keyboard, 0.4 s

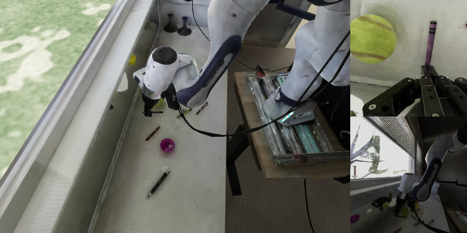R -130 673 441, -30 95 7, -1 7 -100, 6. Camera 721, 0 85 52, 100 0 0

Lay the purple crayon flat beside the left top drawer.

> x6
